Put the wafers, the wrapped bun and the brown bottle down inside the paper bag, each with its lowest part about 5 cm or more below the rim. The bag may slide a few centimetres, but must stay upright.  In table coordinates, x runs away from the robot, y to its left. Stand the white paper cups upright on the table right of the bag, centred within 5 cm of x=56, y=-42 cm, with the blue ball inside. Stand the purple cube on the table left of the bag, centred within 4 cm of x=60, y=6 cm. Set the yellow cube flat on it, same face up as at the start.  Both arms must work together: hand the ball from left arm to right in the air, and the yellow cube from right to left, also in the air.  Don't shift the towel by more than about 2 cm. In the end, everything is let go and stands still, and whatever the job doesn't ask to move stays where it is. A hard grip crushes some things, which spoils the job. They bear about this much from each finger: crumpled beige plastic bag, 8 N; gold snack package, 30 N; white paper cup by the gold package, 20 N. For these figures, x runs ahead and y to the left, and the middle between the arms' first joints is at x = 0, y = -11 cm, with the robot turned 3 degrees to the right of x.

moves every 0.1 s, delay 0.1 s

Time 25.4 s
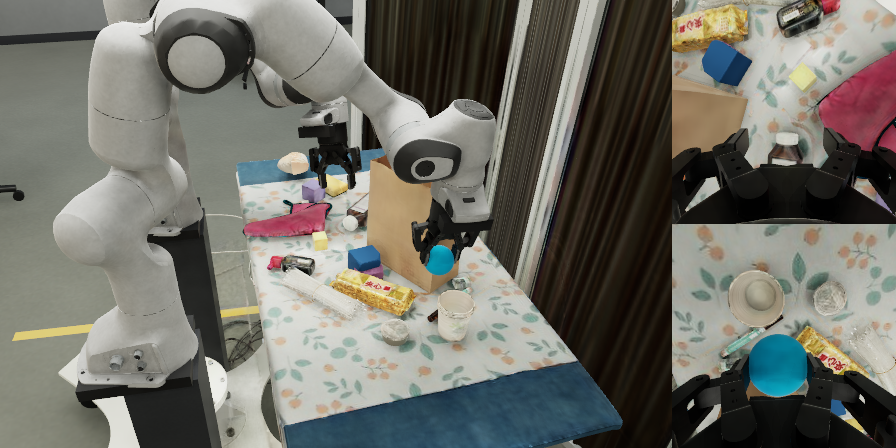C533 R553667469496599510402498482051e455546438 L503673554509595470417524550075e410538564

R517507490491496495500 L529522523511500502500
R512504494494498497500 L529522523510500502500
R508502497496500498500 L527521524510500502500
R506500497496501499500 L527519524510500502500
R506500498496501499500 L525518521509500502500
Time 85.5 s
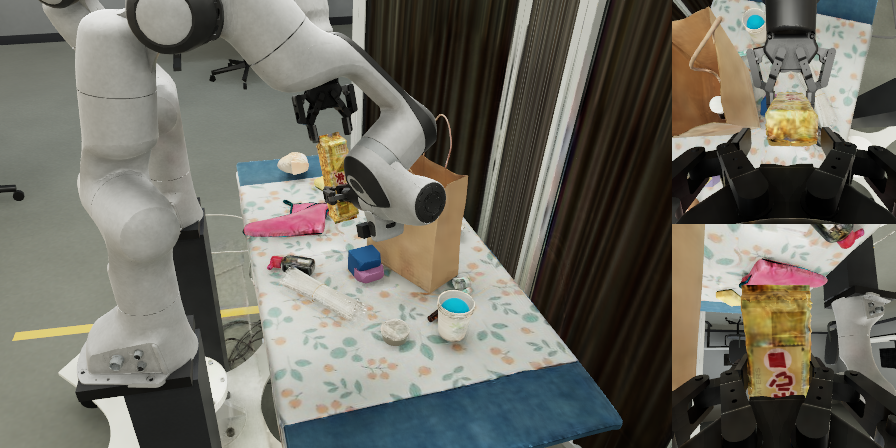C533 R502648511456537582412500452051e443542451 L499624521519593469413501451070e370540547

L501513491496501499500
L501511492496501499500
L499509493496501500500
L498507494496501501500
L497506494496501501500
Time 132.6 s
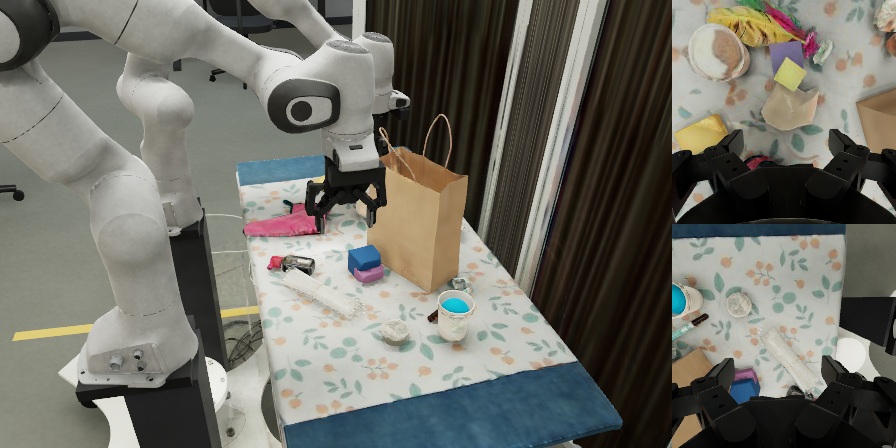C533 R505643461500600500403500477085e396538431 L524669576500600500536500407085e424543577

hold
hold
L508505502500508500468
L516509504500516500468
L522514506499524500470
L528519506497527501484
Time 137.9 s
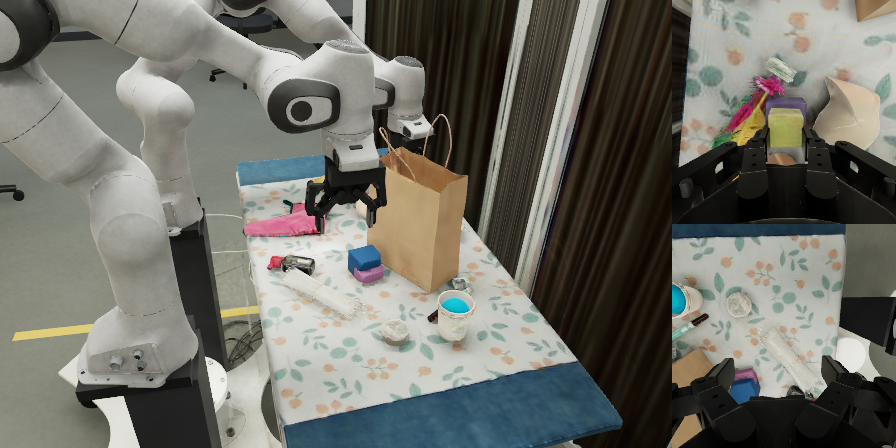C533 R505643461500600500403500477085e396538431 L546685584500600500411501454029e444562595

L498496500
L498498500
hold
hold
hold
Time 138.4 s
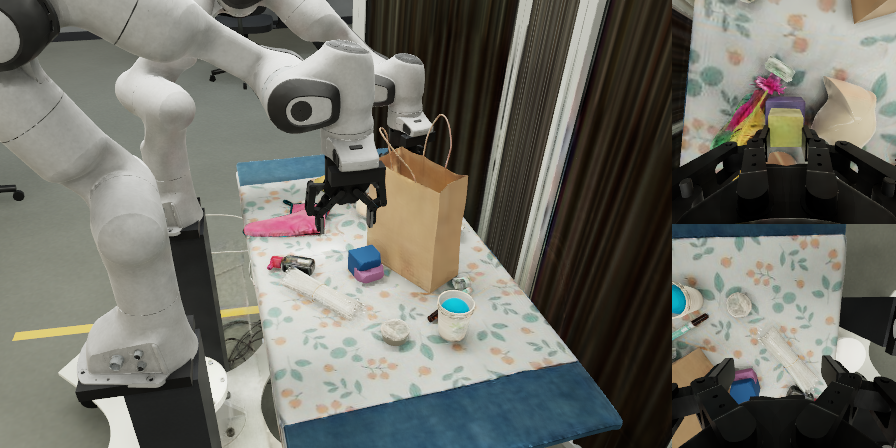C533 R505643461500600500403500477085e396538431 L545684584500600500411500454029e443562596

L500501502
L501503505
L503505505
L505507505500500499490
L504507505
L504506504
L504505504
L504504504500499500490
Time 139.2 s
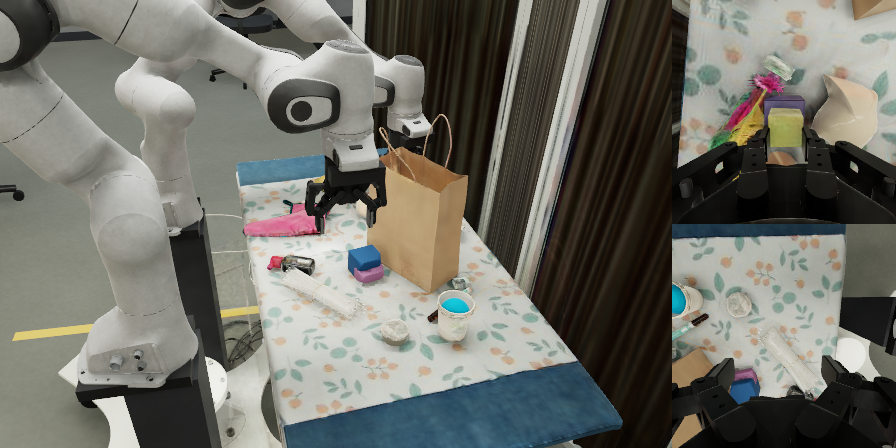C533 R505643461500600500403500477085e396538431 L545685585500600500411500454029e443563597

L504503504
L504503504
L503503503500500500520
L502502501500500500520
L502501499500500500520
L501500498500500500515
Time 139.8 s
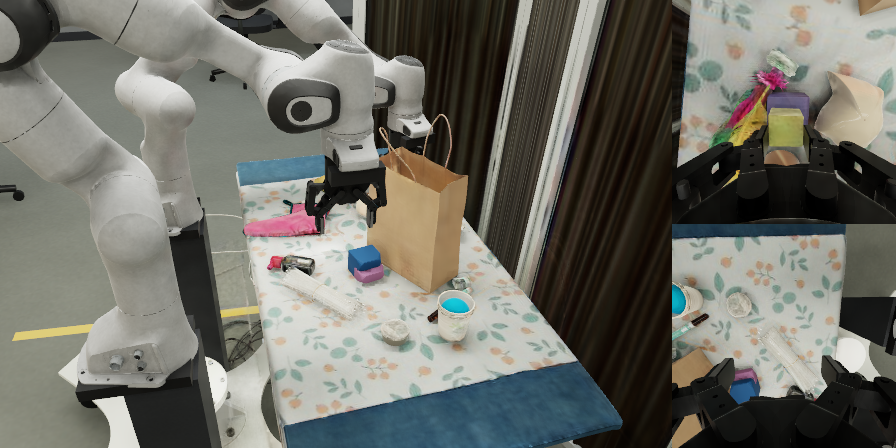C533 R505643461500600500403500477085e396538431 L546686587500600500411499454041e444563597

L501499498
hold
L496491500
L493483501500499502500
L493474501
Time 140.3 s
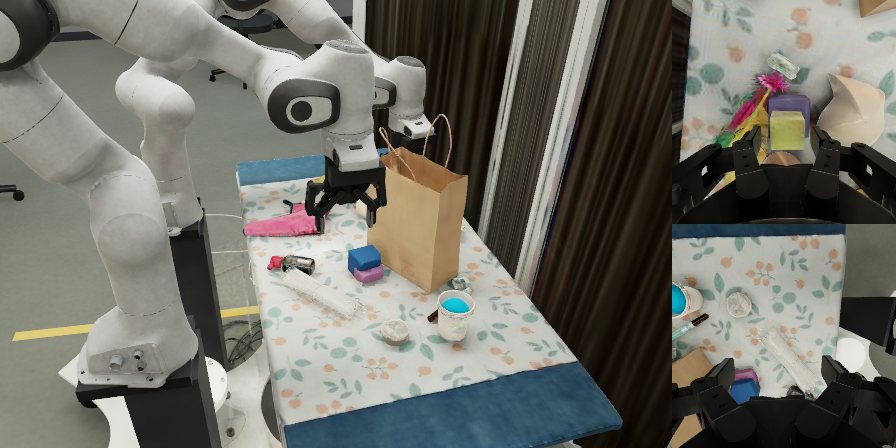C533 R505643461500600500403500477085e396538431 L546686586500600500411500454050e444563597

L492466500
L488467493501505498535
L484471487502510494535
L471482482504514493534
L460493480505515493522
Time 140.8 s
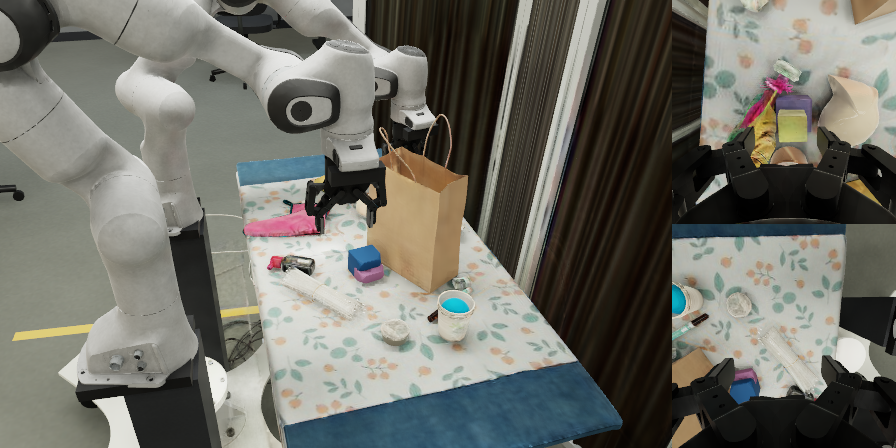C533 R505643461500600500403500477085e396538431 L548679585503600501409503459068e442560594

L452500482506517494510
L449502485508517494500
L451501487508517494500
L455500489508515494500
L461498492507513495500
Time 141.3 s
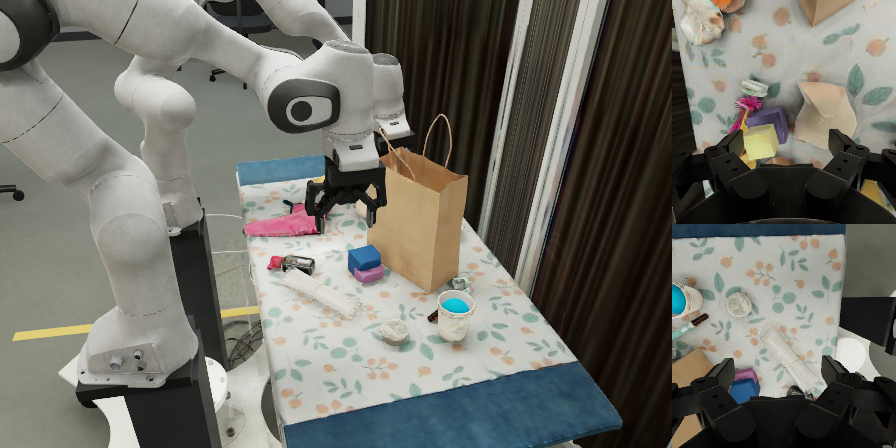C533 R505643461500600500403500477085e396538431 L537681576512599504403513480085e435553589

L465497496506510497500
L469497499506508498500
L473497502505507498500
L476497502505506498500
L477498503504505498500
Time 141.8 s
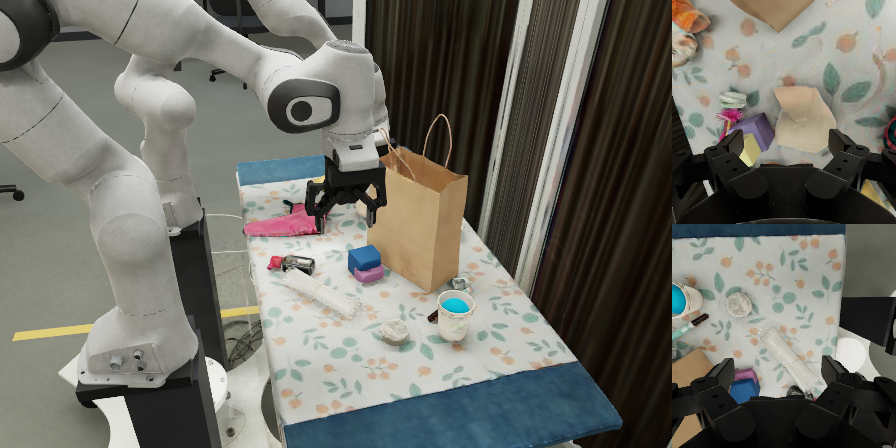C533 R505643461500600500403500477085e396538431 L530682573516598507402517492085e431549586

L477498503504505499500
L478498504504504499500
L479498505504504499500
L482497506504502498500
L484496507503501499500
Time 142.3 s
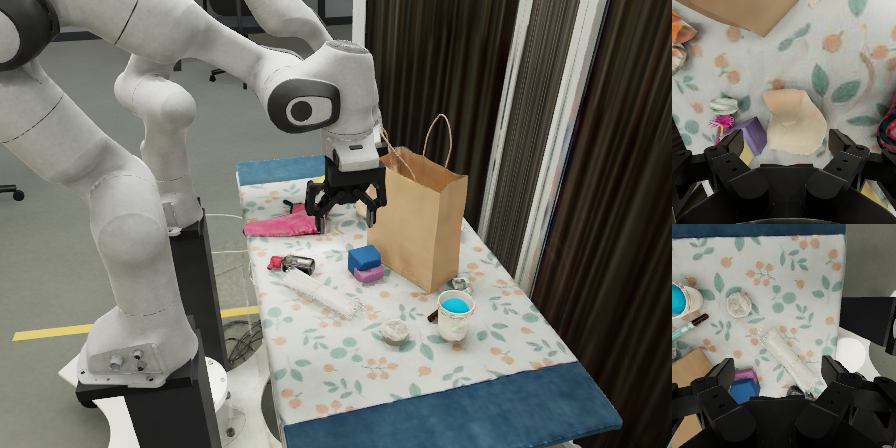C533 R505643461500600500403500477085e396538431 L527683571517598508402518498085e430548584

L486495507503500499500
L487495507503500499500
L487495507503500499500
L487496506
L488496506
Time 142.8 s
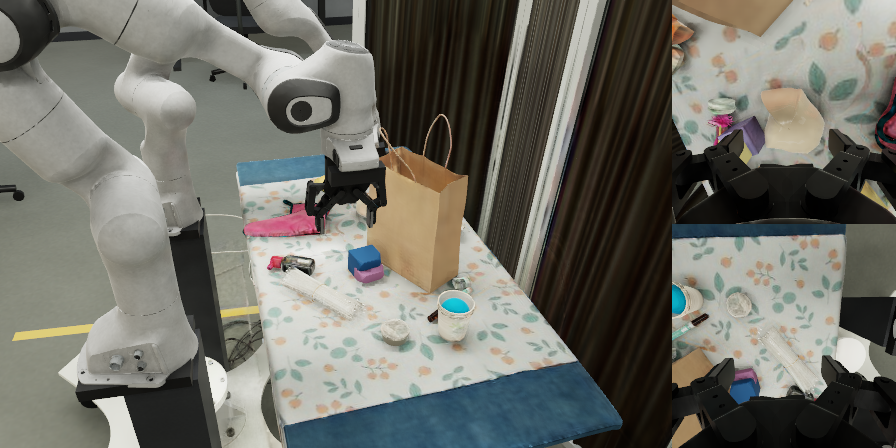C533 R505643461500600500403500477085e396538431 L525683572518598509402518499085e429547584

L492496504
L496497502
hold
L501501499
L502502498
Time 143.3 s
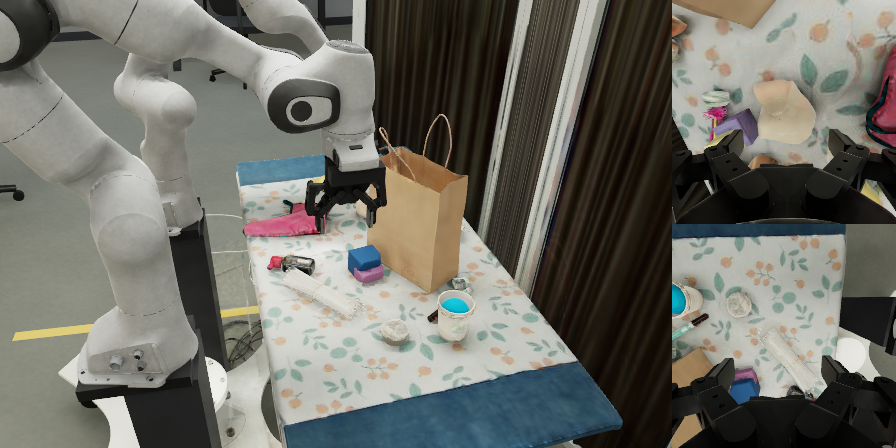C533 R505643461500600500403500477085e396538431 L522681574519598511402519500085e426545581

L502502498
L502502498
L502502498
L502502498
L502502498
L502502498
L502502498
L502502498
L502502498
L502502498
L502502498
L503501499
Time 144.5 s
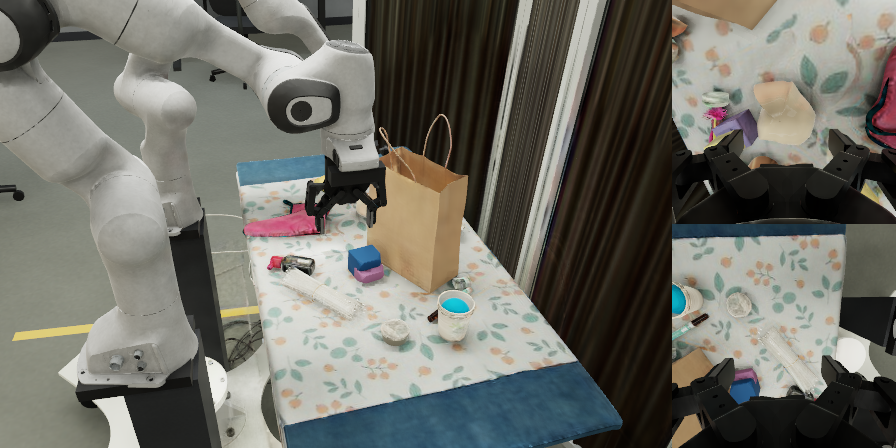C533 R505643461500600500403500477085e396538431 L522681573519598511402519499085e426545581

L502500500
hold
hold
hold
hold
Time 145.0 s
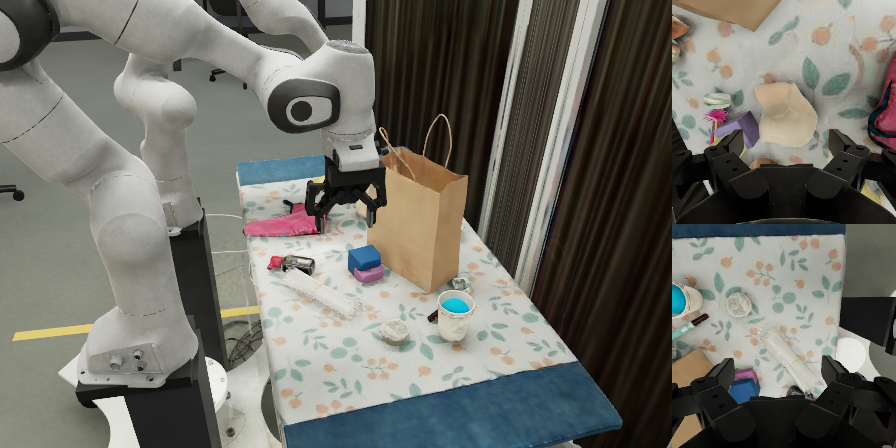C533 R505643461500600500403500477085e396538431 L523682573519598510402519499085e427546582

L503508500499500499500
L507517499499501498500
L508526500
L508532502
L507531501
L507526501
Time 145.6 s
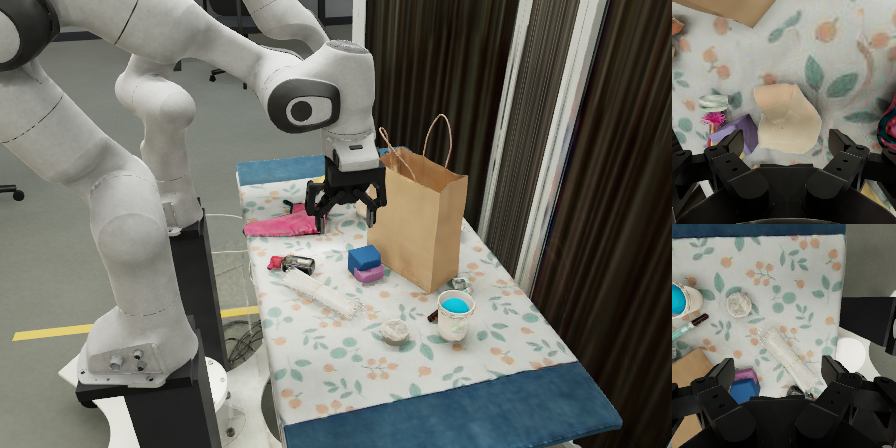C533 R505643461500600500403500477085e396538431 L524688573520597510402521499085e431549585

L507520501
L506517502
L506516503
L506516503
L506516503
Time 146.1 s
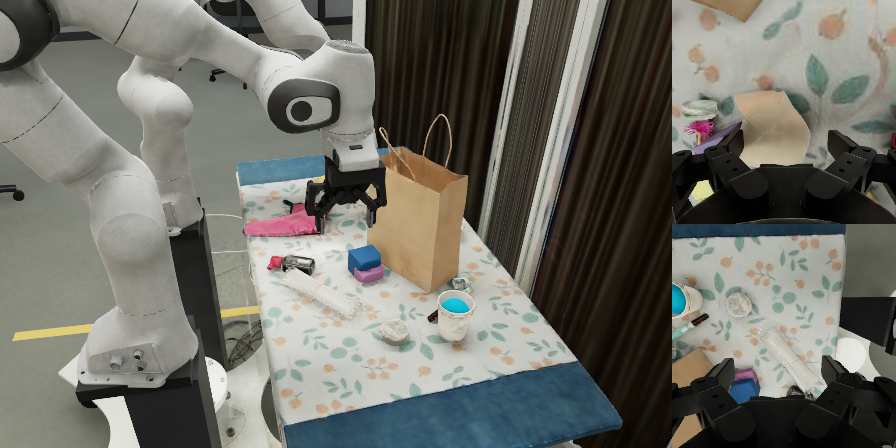C533 R505643461500600500403500477085e396538431 L525695573520598509402520499085e437553588

L506514502
L506510502
L506509502
L504510501
L503512501
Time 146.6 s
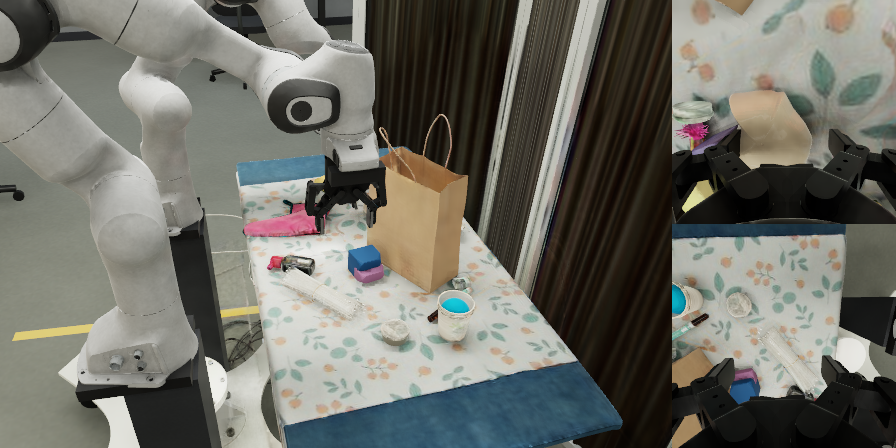C533 R505643461500600500403500477085e396538431 L526699574520598509402520499084e440556589

L501511502501500501500
L499510504502500502500
L498509504
L497509504
L497508503502500502500
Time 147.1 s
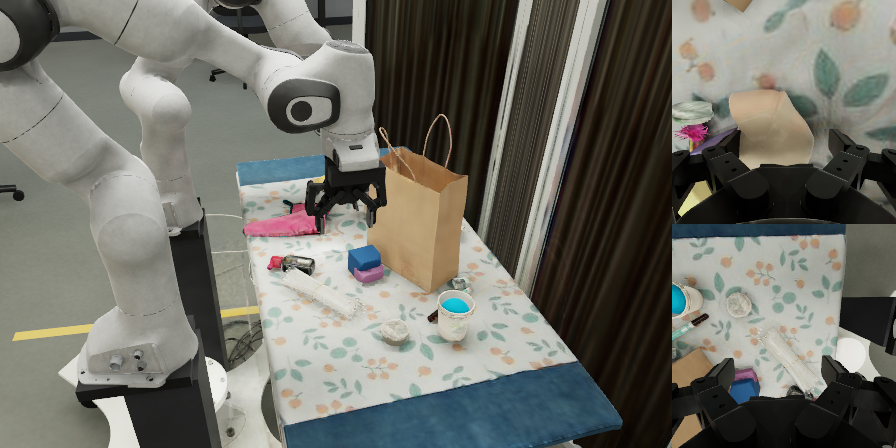C533 R505643461500600500403500477085e396538431 L527700574521597509402521499085e441557589

L497508503502500502500
L497508503502500502500
L497508503502500502500
L496508503
L496506502
L496506502
L496506502
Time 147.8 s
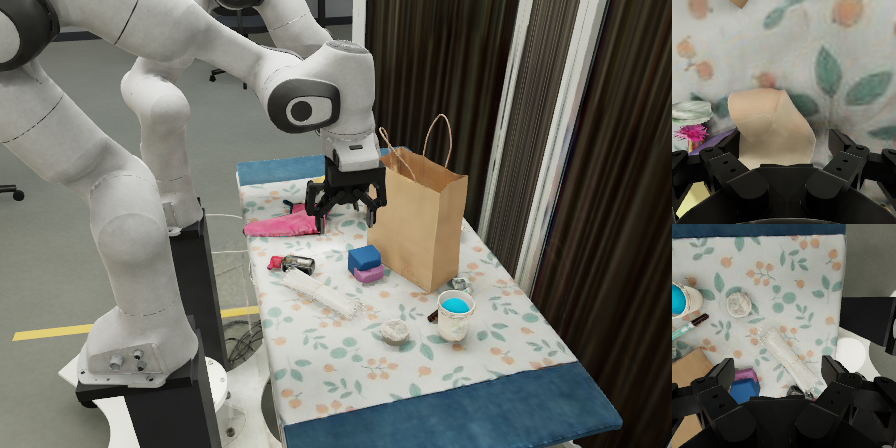C533 R505643461500600500403500477085e396538431 L528700575520597510402521499085e442557589

L495506502
L491498503501499503500
L486491504502499504500
L483482503502499504500
L481474502502499504500
L480465500501500502500
L481459498
L483464499
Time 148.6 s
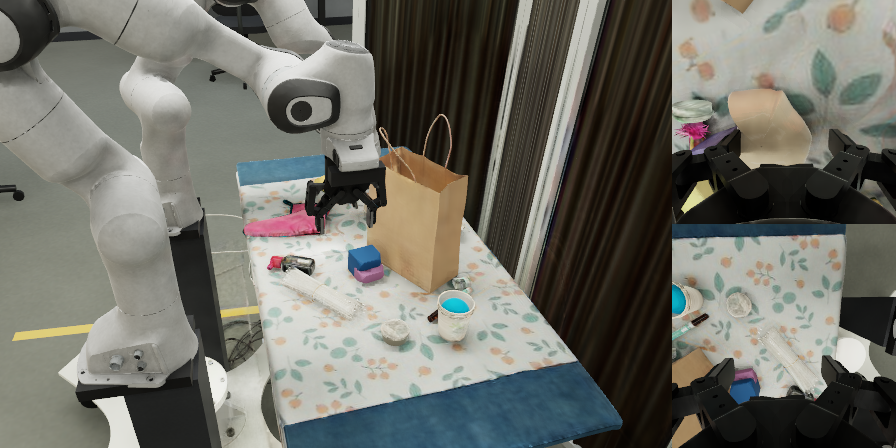C533 R505643461500600500403500477085e396538431 L526697574518598509402518498085e440555588

L486471502
L487479503
L488484503
L489487503
L490487503
